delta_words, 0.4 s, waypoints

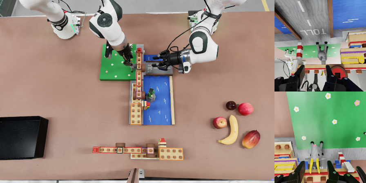R -55 897 518, 26 97 0, 3 -1 100, 49. L 90 905 513, -85 51 15, -17 -1 -98, 47. Camera 1047, -2 94 33, 100 2 0

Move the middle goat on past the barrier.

R down 1 near 2 ccw 1 close 4 L right 0 tipaway 0 close 1
